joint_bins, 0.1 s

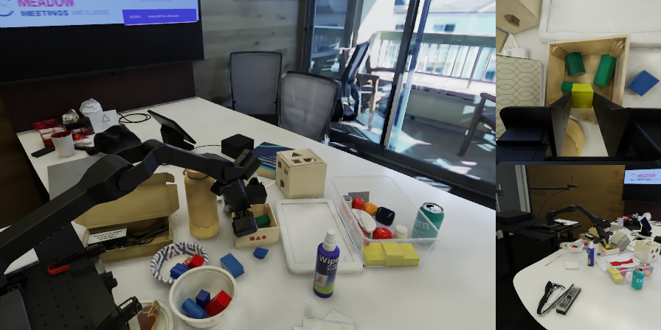R joints 3 164 132 -32 -6 37, 615 55 70, 43 13 -89, -46 -82 -34, 27. Camera 126 -509 638, 59 66 -46, 74 -67 -1

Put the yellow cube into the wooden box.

128 128 128 129 128 128 63
